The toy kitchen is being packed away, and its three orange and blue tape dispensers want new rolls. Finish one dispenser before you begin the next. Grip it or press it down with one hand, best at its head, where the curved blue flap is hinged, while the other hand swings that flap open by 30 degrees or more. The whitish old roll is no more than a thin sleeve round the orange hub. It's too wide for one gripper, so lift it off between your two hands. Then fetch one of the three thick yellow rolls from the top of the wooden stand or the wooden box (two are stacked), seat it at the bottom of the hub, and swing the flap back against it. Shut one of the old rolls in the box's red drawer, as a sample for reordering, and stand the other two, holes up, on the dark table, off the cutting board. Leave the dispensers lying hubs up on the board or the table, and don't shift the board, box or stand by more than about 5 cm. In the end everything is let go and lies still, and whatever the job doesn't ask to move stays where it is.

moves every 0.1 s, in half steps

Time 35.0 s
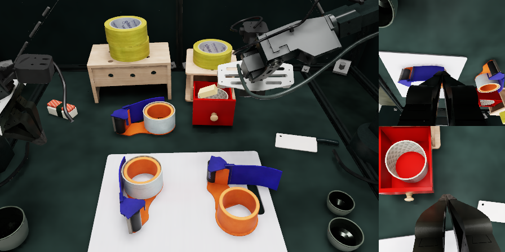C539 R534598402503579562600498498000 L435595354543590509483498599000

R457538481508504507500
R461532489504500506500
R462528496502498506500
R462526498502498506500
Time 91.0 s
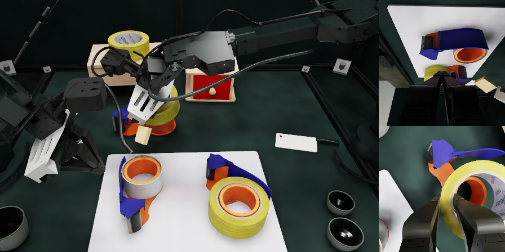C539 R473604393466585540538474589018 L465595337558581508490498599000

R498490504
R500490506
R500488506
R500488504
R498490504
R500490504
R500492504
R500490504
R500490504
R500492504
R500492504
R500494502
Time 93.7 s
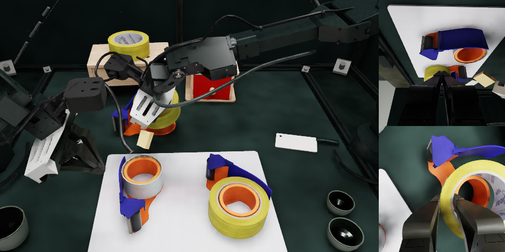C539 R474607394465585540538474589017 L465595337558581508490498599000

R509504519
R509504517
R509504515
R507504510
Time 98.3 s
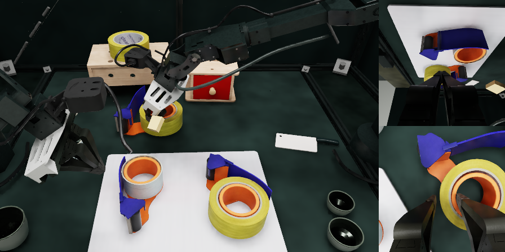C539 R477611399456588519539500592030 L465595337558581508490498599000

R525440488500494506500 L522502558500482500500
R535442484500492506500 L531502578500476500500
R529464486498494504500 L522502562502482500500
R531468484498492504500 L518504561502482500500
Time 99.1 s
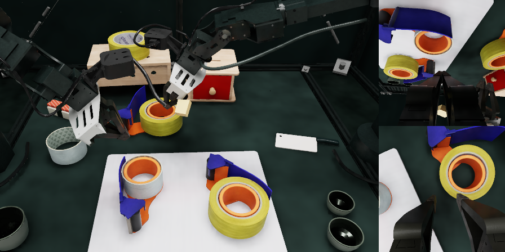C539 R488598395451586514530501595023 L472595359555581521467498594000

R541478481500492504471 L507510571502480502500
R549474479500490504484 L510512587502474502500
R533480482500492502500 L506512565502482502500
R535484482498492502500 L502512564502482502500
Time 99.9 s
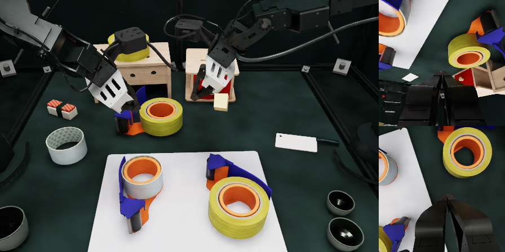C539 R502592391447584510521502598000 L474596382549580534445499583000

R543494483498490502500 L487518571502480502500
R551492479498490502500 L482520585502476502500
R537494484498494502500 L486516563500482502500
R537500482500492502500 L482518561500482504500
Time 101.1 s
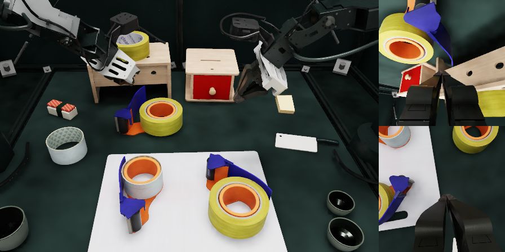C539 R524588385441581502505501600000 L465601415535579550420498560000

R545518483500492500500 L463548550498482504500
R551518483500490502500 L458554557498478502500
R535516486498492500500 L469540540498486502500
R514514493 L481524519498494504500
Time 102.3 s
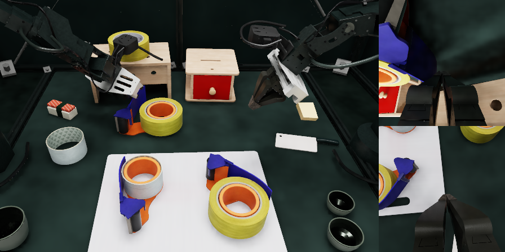C539 R531590382440580499500502600000 L463617423529580552414498552000

L534504500
L530502494
L531502486
L523502485
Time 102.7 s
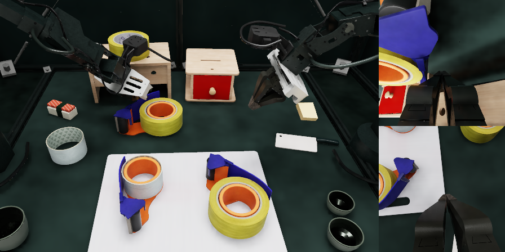C539 R531591382440580499500502600000 L468617422529580552414497552000

L512502493
L504502498
L504500496
L496486504
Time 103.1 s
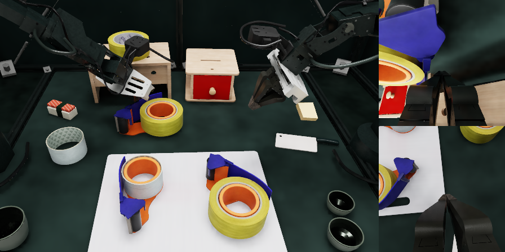C539 R531591382440580499500502600000 L468617422529580552414497551000

L491472509
L487462515
L485462519
L487466519
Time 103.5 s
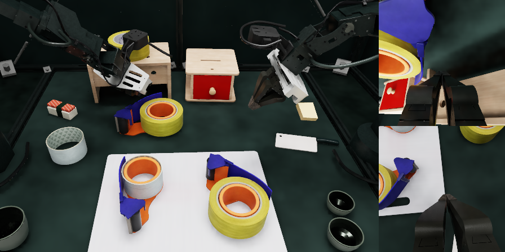C539 R531591382440580499500502600000 L467613423529581551415497553000

L489472517
L491474515
L491474515
L491474513
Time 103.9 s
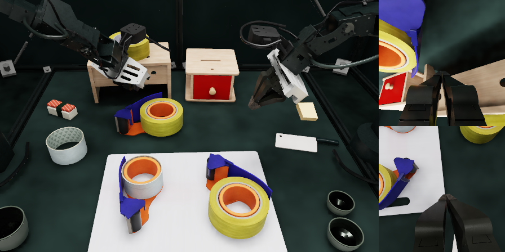C539 R531591382440580499500502600000 L466611424529581551415497553000

L491476515
L493480512
L495484510
L497488508
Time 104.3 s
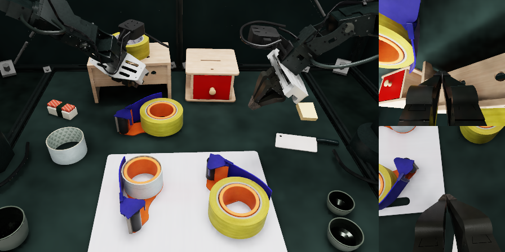C539 R531591382440580499500502600000 L465609425529581551415497552000

L495490508
L495492508
L498492506
L500496504
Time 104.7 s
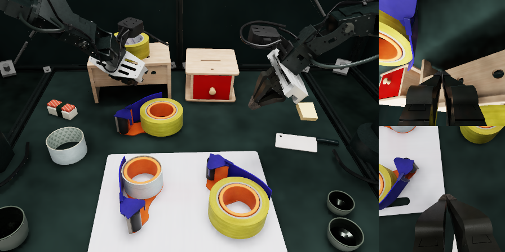C539 R531591382440580499500502600000 L465608426529581551415498552000

hold
hold
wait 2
R473496490502504498500 L512488475500510502500
R445492480504508498500 L525476452498518504500
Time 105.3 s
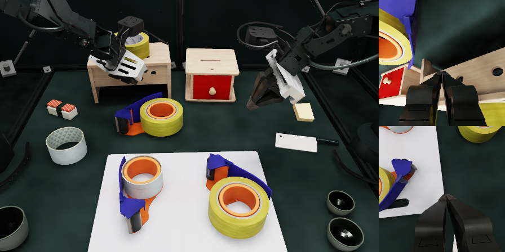C539 R530591382441581500502501600000 L465607426529581551415497552000

R424482469504506500500 L534466434498524504500
R418480463506504502500 L537472422496528506500
R418480461506504504500 L535480418496528506500
R421480457504504506500 L533486416496528506500
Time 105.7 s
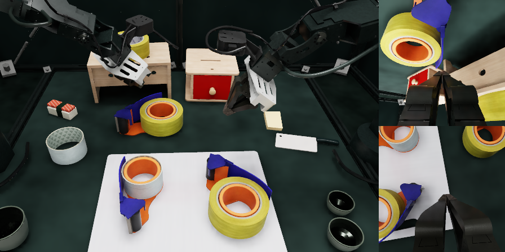C539 R517591377442582505507499600000 L471602415533583545424495565000

R423482451504504506500 L530488414496530506500
R423484449503504508500 L526490413494530506500
R425484447505504508500 L524492415494530506500
R428486443503504510500 L520492415494530504500
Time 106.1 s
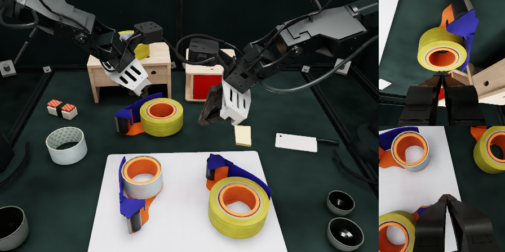C539 R503592369441580509512498599000 L475600399538586535439495579000

R432486439503504512500 L516494413496530504500
R434488436503502512500 L514494413496530504500
R436488434501502514500 L512496413496530506500
R438488432501502514500 L508496414496530506500
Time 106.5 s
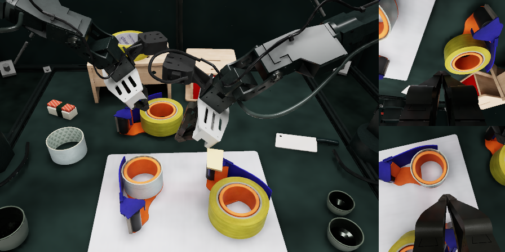C539 R492594359438578512515497599000 L477599385540588526454495589000

R440488430501502516500 L506498414496530504500
R445488426501500516500 L502498414496530504500
R449490425499500516500 L500500414496530504500
R451490425499500516500 L497502416496530506500
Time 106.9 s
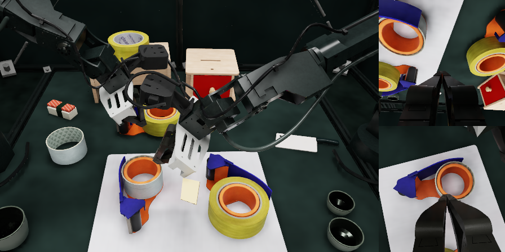C539 R483597347434574513518498598000 L477599372541590517471496596000

R457488427499500516500 L495508422496528504500
R464484434499500516500 L492514433496522504500
R474482444497500514500 L492516445496518504500
R479480455497500514500 L491518453498516504500
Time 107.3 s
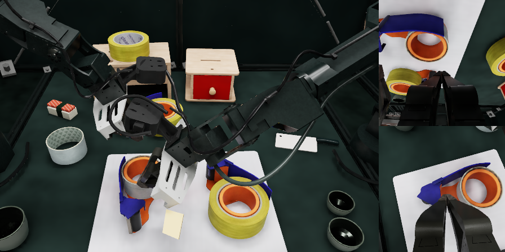C539 R479600338431571513518499598000 L477600362542590510482498598000

R480478465497500512500 L490522461498514504500
R484474469497498512500 L490522467500512506500
R487470477497498510500 L489520477500508506500
R493474484497498508500 L491524487500504504500
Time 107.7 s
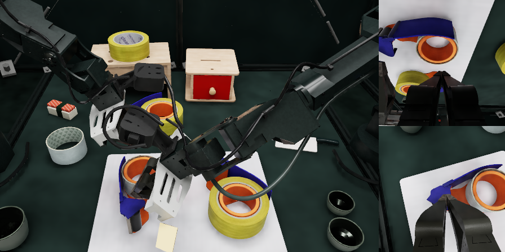C539 R476602334429570513519500598000 L477600358542590506488499599000

R495478488497498508500 L493530492
R497480490497500508500 L493534492
R499484492499500508500 L492536493
R501490492500498506500 L492534493
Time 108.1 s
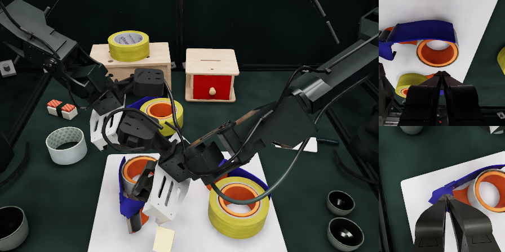C539 R475603334428569513519501598000 L477603357543590506489499599000

R501488492 L492530493
R502484494 L492524493
R502480494 L493520492
R502478494 L492518493
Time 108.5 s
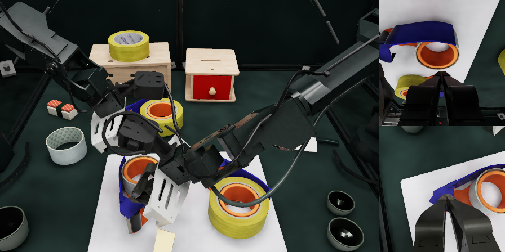C539 R475604333428568513518501598000 L477604357543590506489499599000

R502478494 L492518493
R502478494 L494514496
R502478496 L496508496
R502480496 L498504498
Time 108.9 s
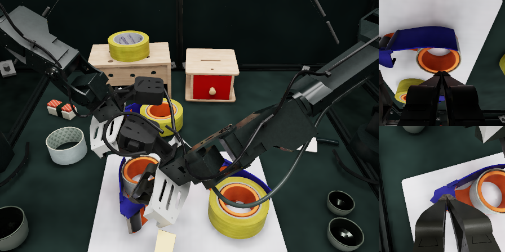C539 R476603333428568513518501598000 L476606357541591506489498599000

R502482498
R500488500
R500494500
hold
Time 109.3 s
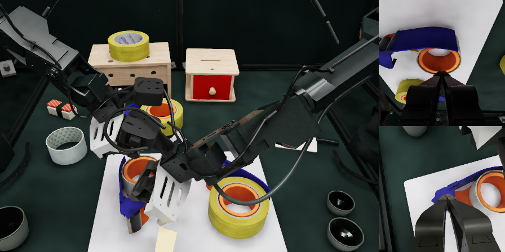C539 R476602332427567512518501598000 L476606357541591506489498599000

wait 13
R498522500 L496524502
R494544504 L492546501
R496552502 L494542502
R498554504 L496528502
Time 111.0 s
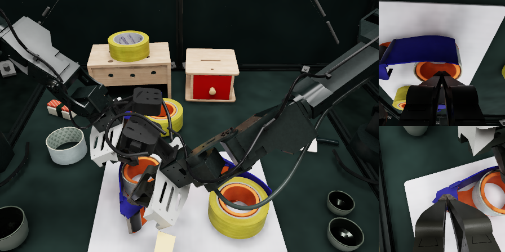C539 R475604332426566512518503598000 L475611357541591506489498599000

R500548506 L500512500
R500542506 L500506500
R500536504
R502526504
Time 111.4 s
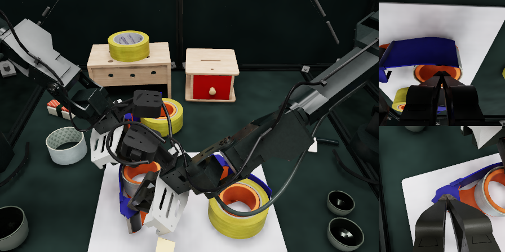C539 R475608332426566511517503598000 L475613357541591506489498599000

R502524506 L482502497
R502522504 L464502494
R502520504 L452498491
R502520504 L450492491
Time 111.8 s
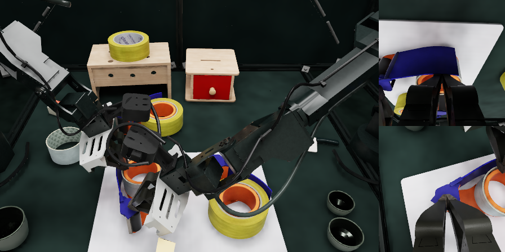C539 R475608332426566512517502598000 L469614356541591506489498599000

R502520504 L455496489
R502518504 L459500487
R502518502 L469504486
R502518502 L473510486
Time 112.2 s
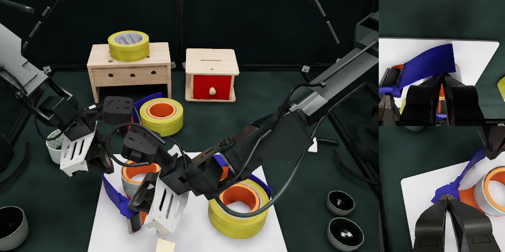C539 R475608332426566512517502598000 L462614354541591506489498599000

R502518502 L473508480
R502518502 L472502474
R504518502 L479498481
R504518502 L488496493
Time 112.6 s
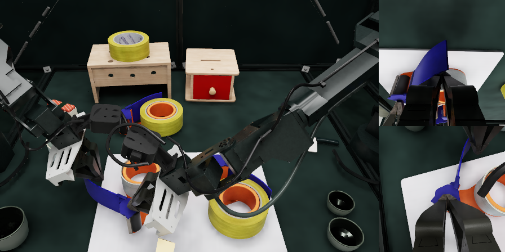C539 R475608332426566512517502599000 L458615350541591506490498599000

R504478502 L500464506
R504440502 L507430514
R517420515502500494500 L507430516498504502500
R526404526502498496500 L503450516494508506500
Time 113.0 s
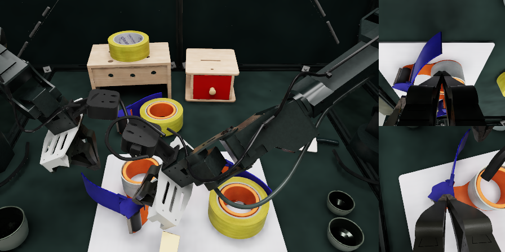C539 R477603334429570513517498599000 L458608351539592505493498600000

R536406534502498496500 L499468514493512508500
R524434528 L501476510494506506500
R534458538505494488500 L499482508492512505500
R543468551510486477500 L496486506488520505500
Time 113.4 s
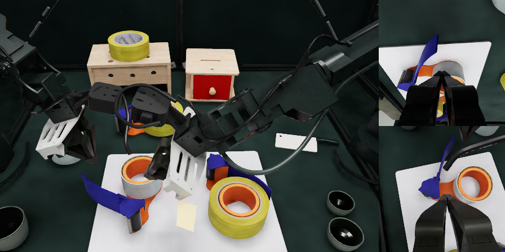C539 R483594339433573513512493599000 L456606352534594498503501600000

R533470544505490482500 L499486508490514503500
R529480542503486482532 L502488506486514501530
R532490536506478476532 L500488502484522501530
R534494534504470472523 L502486500480526497521
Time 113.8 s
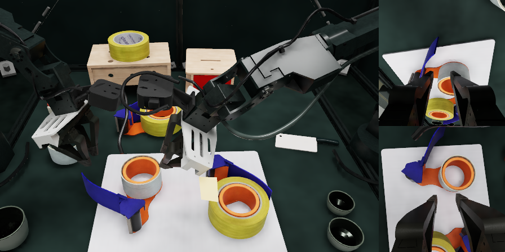C539 R488592345441580511501487599027 L455605353531594488515508599026

R532498534500470474505 L506486498478524493500
R528498526495468478500 L508486499477524486500
R525498518493464480500 L508488499477524484500
R519498511491462481500 L514486501479522481500
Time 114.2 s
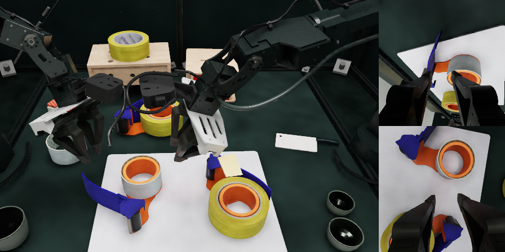C539 R492594350454589501478488597032 L456603352533590471534518593029

R516498505489462485500 L518484501479520477500
R510496501487462491500 L524486506482516473500
R504494498484460495500 L525488510482514471500
R498494496484460499500 L527492514484510469500
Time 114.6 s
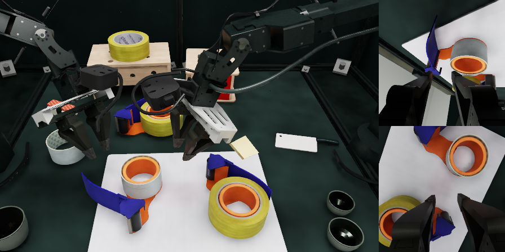C539 R495595351464592484450496587032 L460600352544578456551519584029

R492496495482460501500 L531494518486508467500
R482500495480460505500 L530498526490502465500
R474502492480462507500 L530504530494500468500
R462506492479464513500 L526516534496496470500
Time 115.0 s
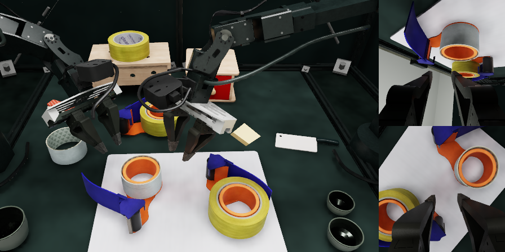C539 R493597350469589467429502571032 L466600356557566451559509580029

R454510491479464517500 L524524536500492472500
R452518491483476515500 L514530529499490482500
R458520491487488509500 L507530520499490492500
R464518492492494507500 L501528514498494498500
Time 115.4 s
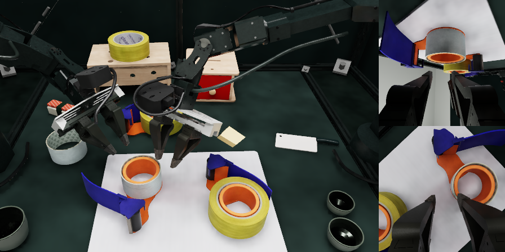C539 R487602350470585456420503560032 L468605360565560454557501582029

R468512492493494508500 L499524512
R472506492493494508500 L499518510498494500500
R474502494496496506500 L499514510
R478500497496498506500 L499512508500496498500
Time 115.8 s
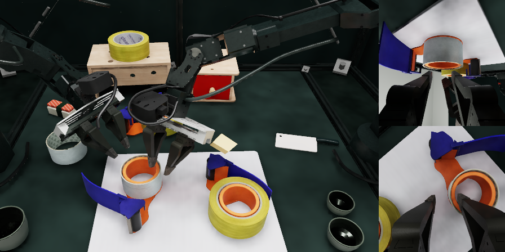C539 R484605349470583454418503557032 L468608362566560455556501583029

R478500495496498506500 L499512508
R478502497496498506500 L499512508
R480502497496498506500 L499512508
R484494499496498506500 L500508506
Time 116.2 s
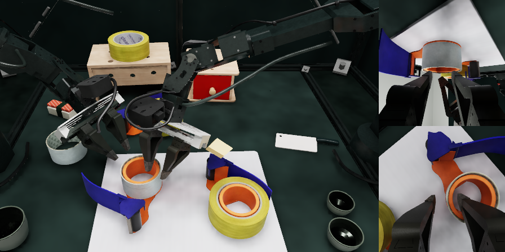C539 R483608348470583453417502556032 L467610362566560456556500583029

R486490497496500506500 L500504504
R488488497
R488486499
R490488499
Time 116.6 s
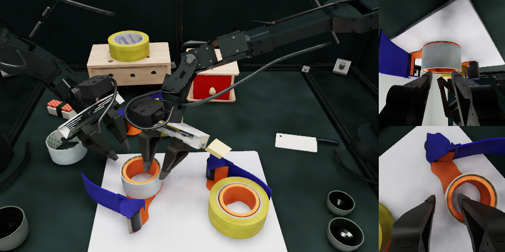C539 R482608348469582452417502556032 L468611362566560456555500583029

R490488499
R492490499
R496494500
R498496498
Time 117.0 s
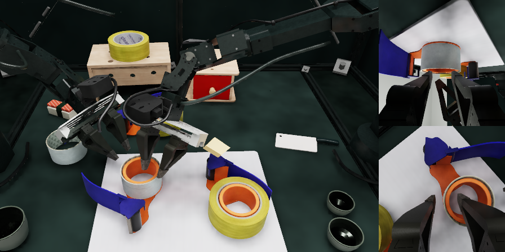C539 R481606348468581451417501556032 L468611363567560456555501584029

hold
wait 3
R498522500 L494520500
R494544500 L488538501
R498552498 L490544501
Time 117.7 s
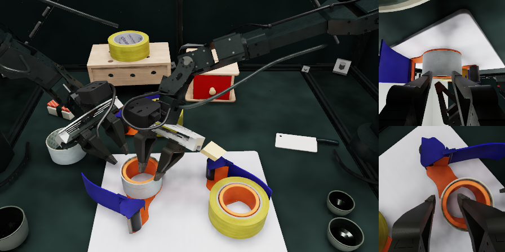C539 R479609348467581451417500556032 L466615363567560456555500583029

R504552498 L496540502
R508536499 L498526500
R510526499 L500512498
R506514502 L502504496
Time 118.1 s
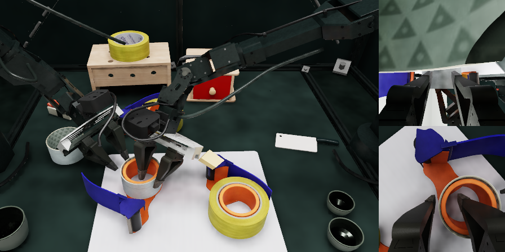C539 R479614348467581451417500556032 L466619363567560456555500584029

R504512506 L504502494
R497510516 L511500489
R488506523 L517500483
R484502525 L519498481
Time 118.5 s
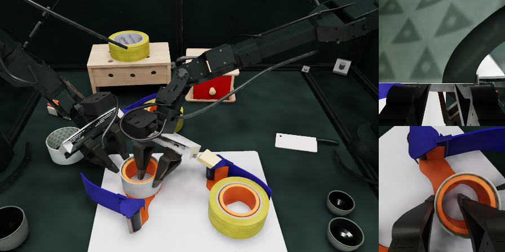C539 R478615350468581451417501556032 L467620362567560456554502584029

R486500523 L523494485
R493500516 L517494491
R495500514 L513494491
R495484514 L510478493
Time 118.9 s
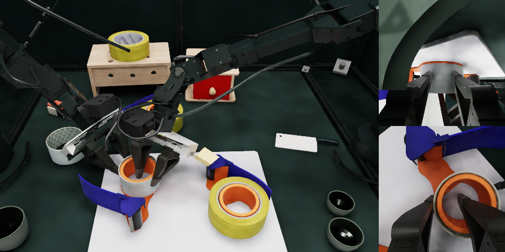C539 R477616351469581450417502555033 L468620361567561457553502585030

R495468514 L510462493
R495444514 L510438493502502494500
R495426514 L512420493503504492500
R493410514 L512412493505504492500
